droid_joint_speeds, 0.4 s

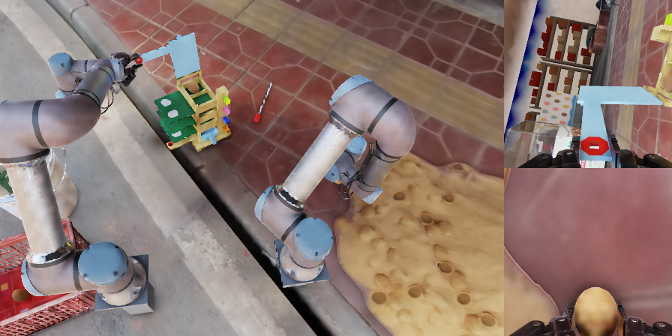R joints 37 -48 131 -180 -89 -4, 390 -595 183, 9 -10 -99, 75 67 0, 46. L joints 90 -53 78 -22 -220 84, 778 225 568, 64 -76 -4, -15 -8 -98, 33. Camera -335 -2 1546, 51 -13 -85, -14 -99 6

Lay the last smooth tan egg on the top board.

[0.00, -0.22, 0.03, 0.19, 0.00, 0.00, 0.94, 0.00, 0.00, 0.00, 0.00, 0.00, 0.00, 1.00]
